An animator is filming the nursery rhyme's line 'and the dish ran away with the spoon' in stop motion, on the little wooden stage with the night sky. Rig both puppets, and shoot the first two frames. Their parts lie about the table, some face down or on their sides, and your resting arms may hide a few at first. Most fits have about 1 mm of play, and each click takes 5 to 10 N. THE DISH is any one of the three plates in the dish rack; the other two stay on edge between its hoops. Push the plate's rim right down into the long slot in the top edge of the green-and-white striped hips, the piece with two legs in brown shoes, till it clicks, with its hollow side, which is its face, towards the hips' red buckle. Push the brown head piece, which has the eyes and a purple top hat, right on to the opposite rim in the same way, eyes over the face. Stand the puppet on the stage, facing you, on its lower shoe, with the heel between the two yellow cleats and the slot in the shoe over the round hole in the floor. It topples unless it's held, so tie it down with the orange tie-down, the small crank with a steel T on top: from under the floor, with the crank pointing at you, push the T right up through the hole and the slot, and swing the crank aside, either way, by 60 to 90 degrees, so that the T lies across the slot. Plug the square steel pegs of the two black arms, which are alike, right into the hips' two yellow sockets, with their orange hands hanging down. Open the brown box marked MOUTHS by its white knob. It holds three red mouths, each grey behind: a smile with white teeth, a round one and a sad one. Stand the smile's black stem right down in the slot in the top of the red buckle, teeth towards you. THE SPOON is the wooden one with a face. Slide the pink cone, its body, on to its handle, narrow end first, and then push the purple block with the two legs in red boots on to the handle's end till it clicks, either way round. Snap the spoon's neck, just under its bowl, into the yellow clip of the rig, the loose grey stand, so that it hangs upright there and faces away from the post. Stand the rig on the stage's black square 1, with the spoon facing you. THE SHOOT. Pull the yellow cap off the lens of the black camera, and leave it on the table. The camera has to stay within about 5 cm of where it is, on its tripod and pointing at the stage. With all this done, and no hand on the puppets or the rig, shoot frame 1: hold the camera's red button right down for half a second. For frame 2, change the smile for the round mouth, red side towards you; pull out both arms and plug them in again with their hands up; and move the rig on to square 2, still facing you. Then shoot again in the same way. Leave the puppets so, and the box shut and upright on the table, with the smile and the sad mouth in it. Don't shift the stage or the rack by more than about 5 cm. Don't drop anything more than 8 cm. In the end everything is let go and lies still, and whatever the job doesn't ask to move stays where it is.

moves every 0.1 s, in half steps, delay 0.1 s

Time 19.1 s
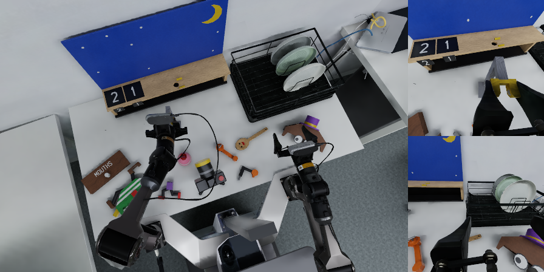C573 R575725324476524594596494526102 L463722330494564576600499510041

L499532497
L499532497
L499528497
L496522499
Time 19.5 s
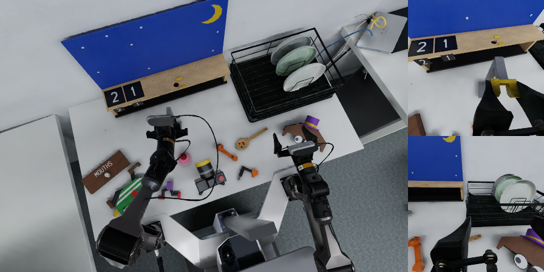C573 R575725324476524594596494526102 L463724330494564577600499509041

L496518499
L497518497
L497518497
L496518499
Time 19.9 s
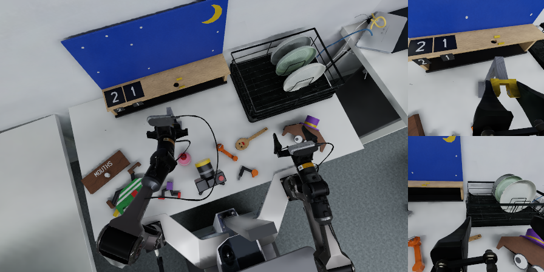C573 R575725324476524594596494526102 L463725330494564577600499509041

L496514499
L496508499
L498504499
hold
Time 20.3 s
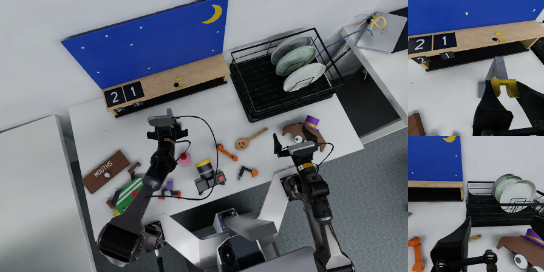C573 R575725324476524594596494526102 L463726330494565576600500509041

hold
L500500500500500500525
L502500501500500500525
L503484480500500500521
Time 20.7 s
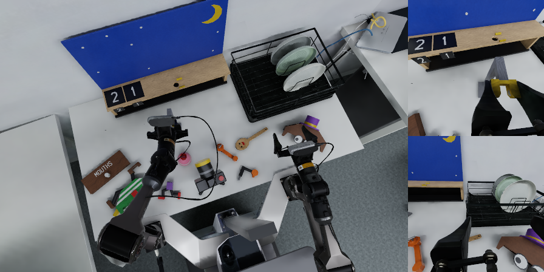C573 R575725324476524594596494526102 L463726330494564576600500508061

L502470458
L499480430492498499500
L491504410483498500500
L488522430480498502500
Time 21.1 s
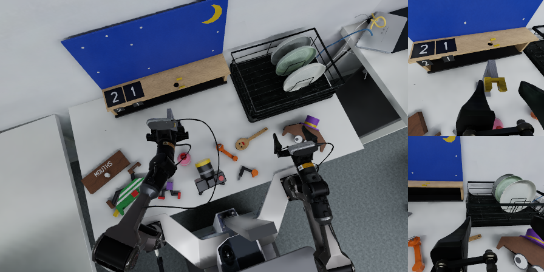C573 R575725324476524594596494526102 L465719325496562578600498507064

L485540429478498503500
L484552424474500502500
L484560414472500501500
L483564409470500502500
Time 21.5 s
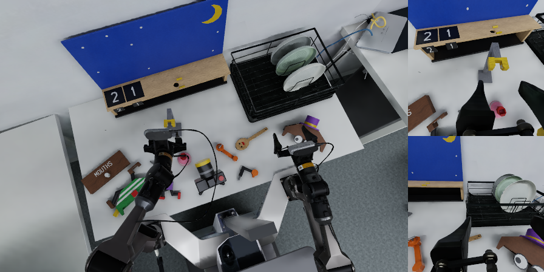C573 R575725324476524594596494526102 L463724313496570571600499506064

L484564407470500502500
L484562406470502502500
L484562406470502500500
L484562406470502500500
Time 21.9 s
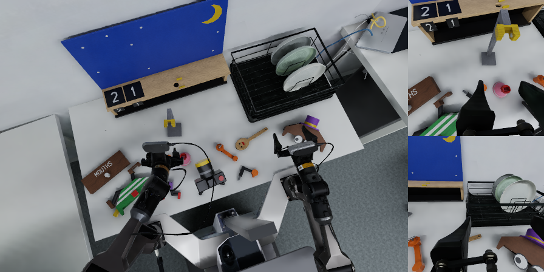C573 R575725324476524594596494526102 L460731300497578563600500505064

L486562406470502500500
L487562404468502501500
L488560402468502501500
L486560402468502501500
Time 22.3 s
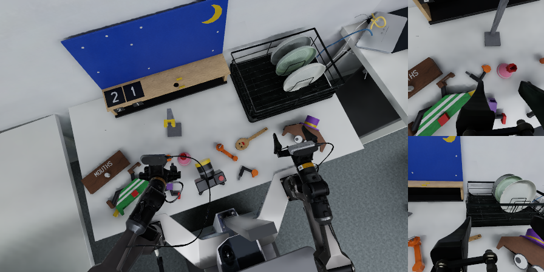C573 R575725324476524594596494526102 L458738287498585553600500504064

L486560402468502500500
L486560402468504500500
L488556407470504500500
L489544428477502500500
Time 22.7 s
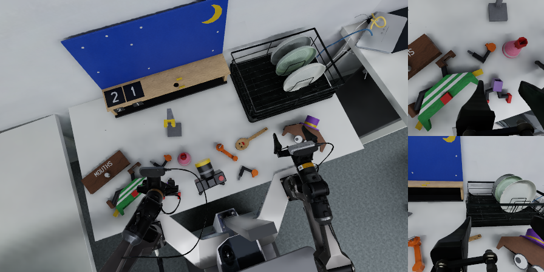C573 R575725324476524594596494526102 L456745274499591542600500501064

L490540437478500501500
L493536442480500502500
L495534443480502502500
L495532447481502500500
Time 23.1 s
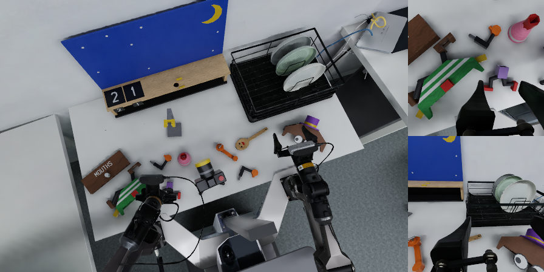C573 R575725324476524594596494526102 L455748268499593537600500501064

L495528454483500500500
L496526458483500500500
L494524462485500501500
L496524463485500501500
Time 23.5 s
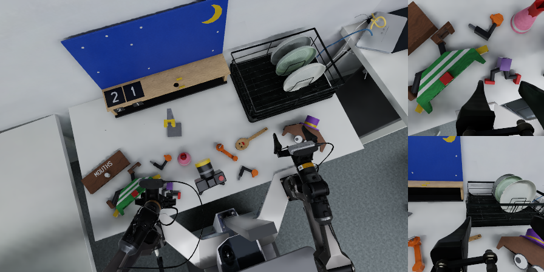C573 R575725324476524594596494526102 L455750263500594534600500500064

L496522463485500499500
L496522463485500501500
L497520467487500500500
L497518473489500500500
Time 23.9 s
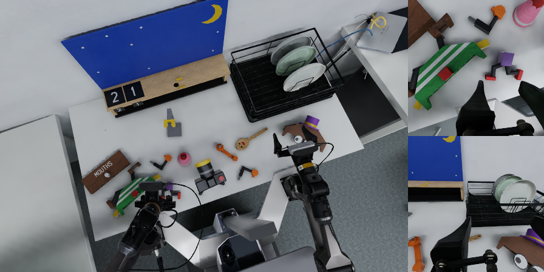C573 R575725324476524594596494526102 L455752261500595532600500500064

L497514478489500500500
L497514480489500500500
L498514480489500500500
L498512480489500500500
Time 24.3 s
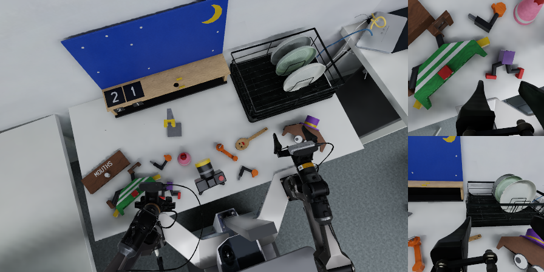C573 R575725324476524594596494526102 L455752260501595531600499499064

L498510482491498501500
L498508487493500502500
L498506493
hold
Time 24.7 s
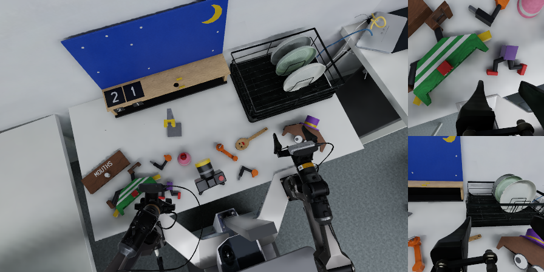C573 R575725324476524594596494526102 L454753258500596528600500500064

hold
hold
hold
L498520506513502505486
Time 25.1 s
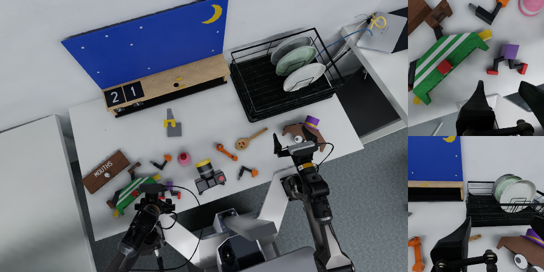C573 R575725324476524594596494526102 L454753258500596527600500500064

L497538509523506508486
L495532513523504506492
L498526525523502502500
L503520529520504498500
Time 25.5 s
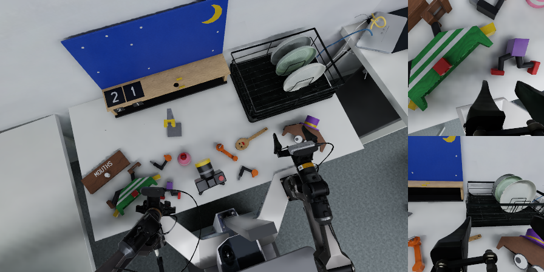C573 R575725324476524594596494526102 L453760257496594534600505498051

L506522525517504500500
L507520522513504498500
L506516519511504500500
L507512517509504499500
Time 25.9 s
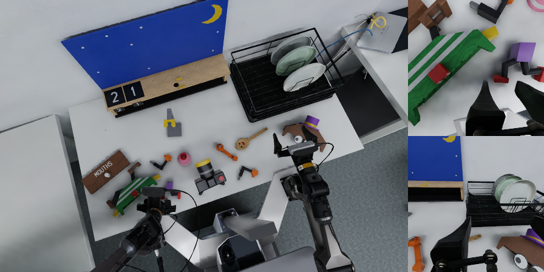C573 R575725324476524594596494526102 L453764260496592539600505498051

L505512517507504498500
L505512515
L505514515
L505508510
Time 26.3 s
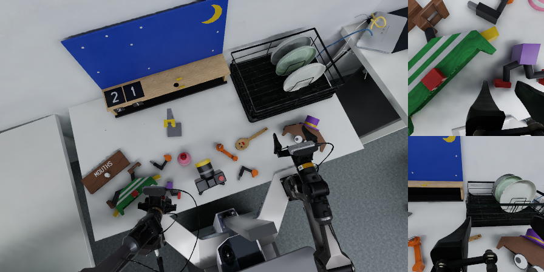C573 R575725324476524594596494526102 L453766261496591540600506497051

L506502508
L504498508
L502498505
L504498506
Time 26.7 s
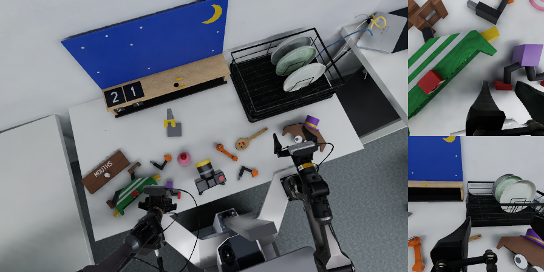C573 R575725324476524594596494526102 L453767262497591541600505497051

L504498506
L503498503
hold
hold
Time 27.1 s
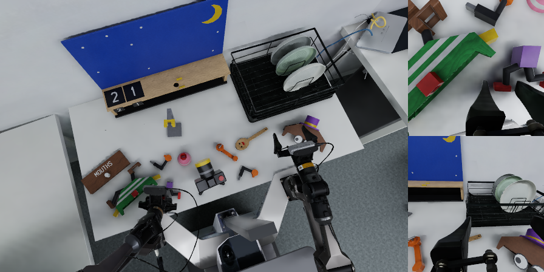C573 R575725324476524594596494526102 L453767262497591542600505496051

hold
L501500503500500500460
L501500503500500500460
L502500501500500500464
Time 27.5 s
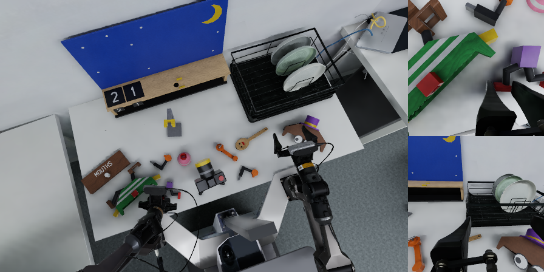C573 R575725324476524594596494526102 L453767262497591542600505496032

L500500500500498500474
L500500500498498499474
L498500499498500499474
hold
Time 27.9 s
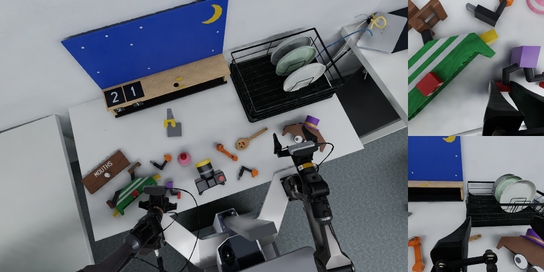C573 R575725324476524594596494526102 L453767262497591542600505496027

hold
hold
hold
R489484496500490487460
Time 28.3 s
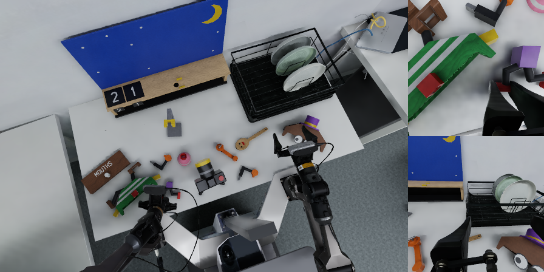C573 R575725324476524594596494526102 L453767262497591541600505496027

R477468494501480473460
R469454491502472463460
R467450491506470458476
R469454491507470456489
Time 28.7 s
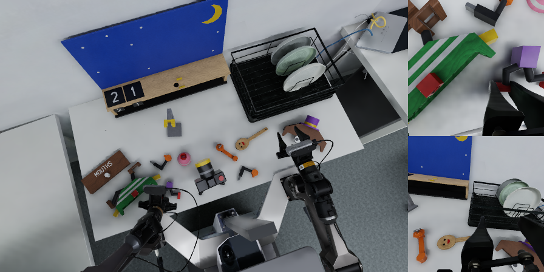C573 R570719322468527591590480538049 L453767262498591541600505496027

R471456492507470456500
R471458492507468456500
R471460492509468456500
R475462493511470455500
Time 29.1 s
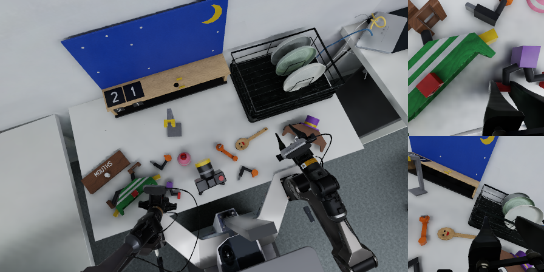C573 R565712320458532585575460552047 L453767262498591541600505496027

R475464493513470456500
R475466493515470457500
R474468495515470458500
R474470495516470459500 L499472502
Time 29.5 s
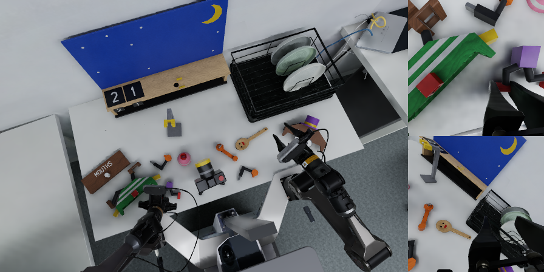C573 R561707319451536580554440560047 L453767262498591541600505496027

R474470495516470459500 L500446506502500501490
R476474496516472461500 L504424512504500499490
R478478497517474464500 L507416515506496496490
R484484498514480473500 L508430513505496493490
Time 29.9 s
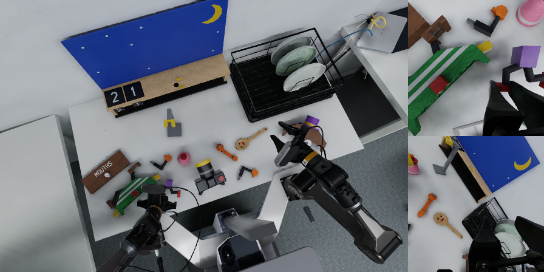C573 R556703318446540574530427561047 L454757264499590544600502497027

R484486498513482475500 L512430519508498490490
R484486498512482477500 L517426523510498489490
R484484498513480475500 L520418528513498486490
R487488500511486481500 L515438522510498489490
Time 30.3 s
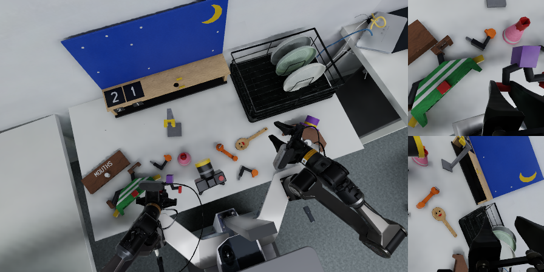C573 R554702317443542571515421559047 L457747267504587549600497498027

R487488500511486481500 L518438521508502488490
R485490499511484481500 L524432521509504486490
R484488498514482477500 L531418526510506484490
R487490500512486483500 L525438519508506488490
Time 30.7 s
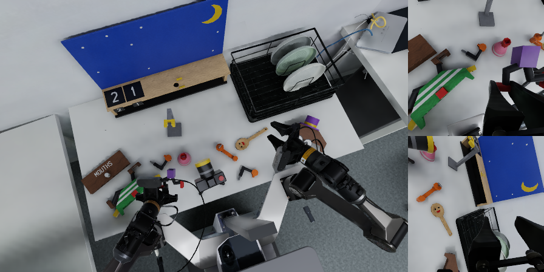C573 R552701317441544568502417555047 L460736271511584554599489497027

R487490500512486483500 L533444520504510489490
R485490499513484481500 L545448524500514487490
R484490498514482477500 L557440531499516485490
R487492500512486483500 L545454524500514487490
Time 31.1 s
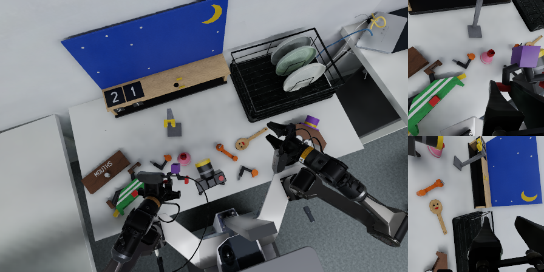C573 R549700316439545565487413548047 L467725276521580555598481491027

R487492500512486483500 L550466526498516489490
R485492499515484482500 L561472532494518487490
R482492498515482480500 L575470539495522485490
R485494499512486485500 L558474533498516489490
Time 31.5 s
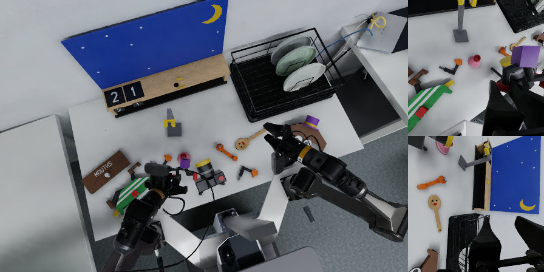C573 R546699315437546562475412540047 L476721280532581550595474482027

R486494497512486483500 L561478536498518487490
R484494497515484482500 L568480541496520486490
R480494495517482481500 L581480547496524486490
R485494499513486486500 L563482539500516489490
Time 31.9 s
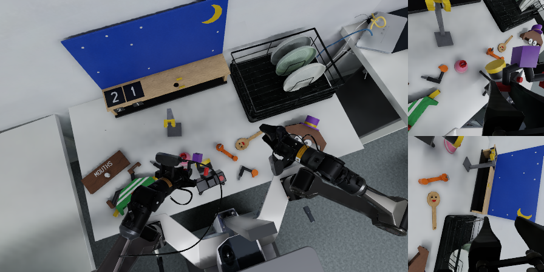C573 R544699314435548559464412531047 L486719286541580543591467474027

R485496499513486486500 L563484539500516487490
R484496497516484484500 L570482542500518487490
R480496495517482483500 L583482548501522485490
R482494496513486488500 L565484538502516488490
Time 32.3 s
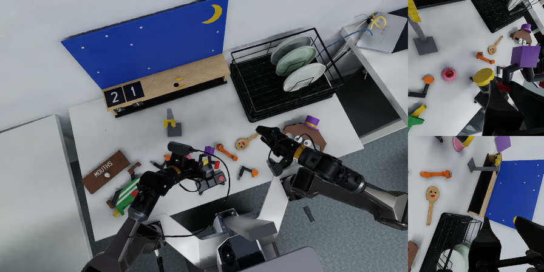C573 R541699313434549557454414521047 L495718292550578537586461467027

R484494497515486488500 L566484536504516489490
R482496496518484485500 L571482540505516487490
R480498495519482483500 L578480544505518485490
R484498497515486486500 L563482537505514487490
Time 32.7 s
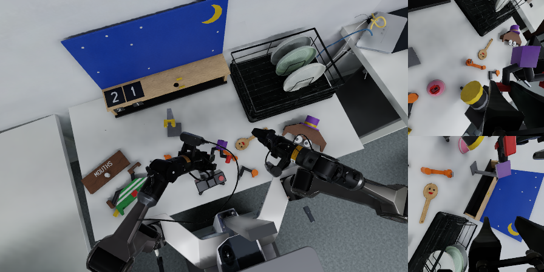C573 R539699311432549555448416511047 L504717297556576534581457461027

R486498497512488489500 L555482530506512489490
R488496498512490491500 L550482526506512489490
R488496498512490491500 L546482525506510489490
R488496498511490493500 L541484523505510491490
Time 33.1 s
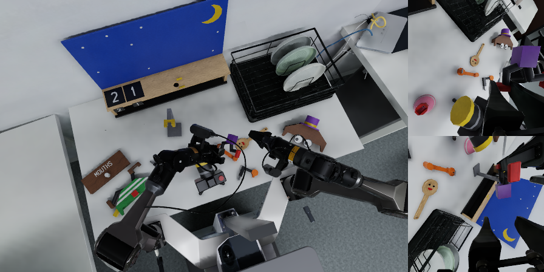C573 R537700310431550553441419501047 L512715302563571531575453454027

R490496499510492495500 L536486519505508493490
R490494499508494494500 L531486515505506493490
R490494499506494496500 L528488512504506495490
R491496501506496496500 L526488511504506495490
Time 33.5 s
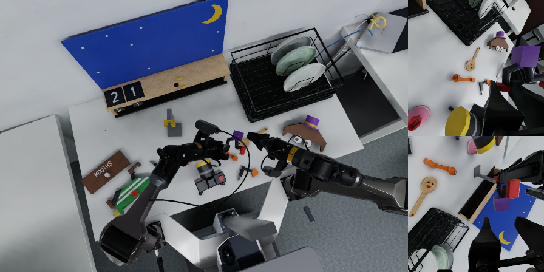C573 R536700309430550551439421495047 L516714305566569530573452451027

R493496502505498498500 L526488511504506495490
R494496500505498498500 L526490511504506495490
R496496501 L521490507504504495490
R497498503 L516492503
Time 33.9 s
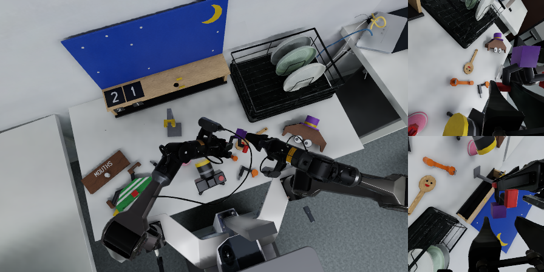C573 R535700309430549551439422491047 L518713306567568529571451449027

R499498504 L512492502
R499498504 L512494502
R501498504 L510494501
R501498504 L510494501
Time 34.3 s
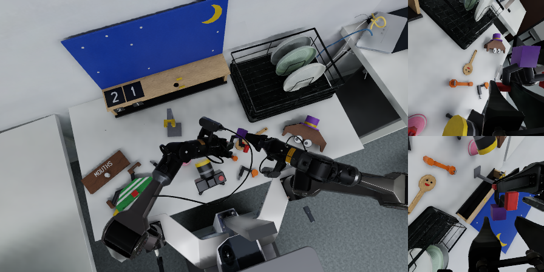C573 R535700309431550552438422491047 L519713307568567529571451449027

R499496502 L508494503
L506496502
hold
hold
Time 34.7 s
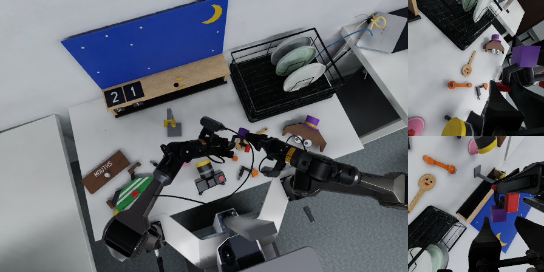C573 R535700310431550552438422492047 L520712307569566530570451448027

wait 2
R487506508506496494500
R476512515511496487500
R473510516513494486500
R476508515509496493500
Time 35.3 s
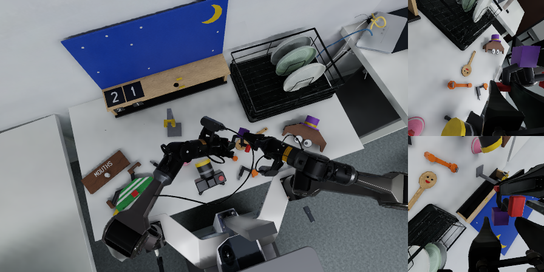C573 R533702311433552552434426489047 L520712307569566530570451448027

R478506514507496498500
R481506512
R483506511
R489508507
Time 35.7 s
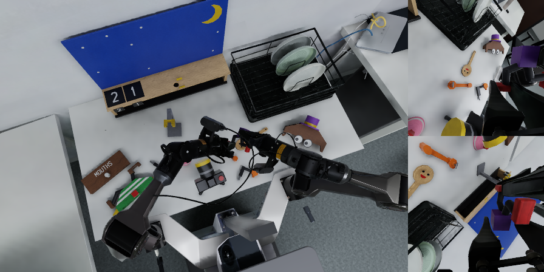C573 R530702313433552554432428485047 L520712307569566530570451448027

R490512505
R488514504
R487516506
R492514504
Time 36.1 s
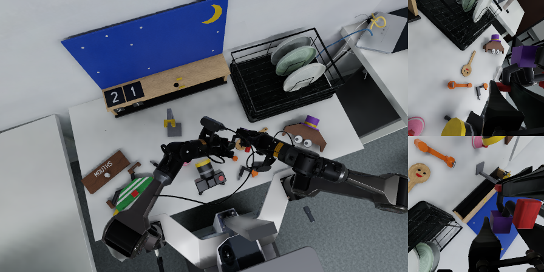C573 R528703314433551554433428485047 L520712307569566530570451448027

R497512501
R501510498
R501510498
R501510498
